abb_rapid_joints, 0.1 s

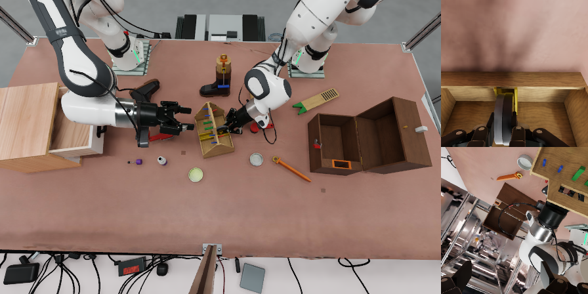R joints 15 16 10 -110 83 118 32, 538 -66 354, -8 94 -32, -88 -21 -42, 88. L joints -24 31 -23 -119 -94 168 -55, 441 49 69, 12 -63 -77, 97 23 -3, 22. Camera 836 32 936, -32 -1 -95, -2 100 0
T_ROB_R: MoveAbsJ [14.8,15.9,9.5,-109.6,82.7,117.7,31.8], vmax, fine, tool0;
T_ROB_R: g_MoveTo 88.1;
T_ROB_L: MoveAbsJ [-24.2,31.1,-23.0,-119.2,-93.8,168.1,-54.6], vmax, fine, tool0;
T_ROB_L: g_MoveTo 22.4;

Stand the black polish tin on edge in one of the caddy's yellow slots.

T_ROB_R: g_MoveTo 88.8;
T_ROB_L: MoveAbsJ [-23.9,32.7,-22.9,-118.2,-95.0,167.8,-52.4], vmax, fine, tool0;
T_ROB_L: g_MoveTo 0.3;
